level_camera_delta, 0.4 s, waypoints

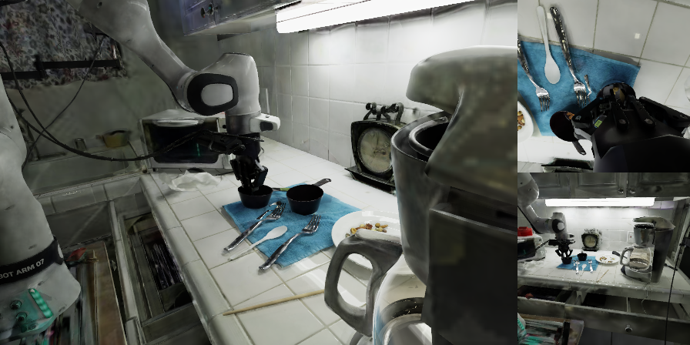R -47 338 723, 1 100 -1, -62 2 78, 21. Camera 374, -3 36 93, 100 7 0

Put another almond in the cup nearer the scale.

R508501506502498501506
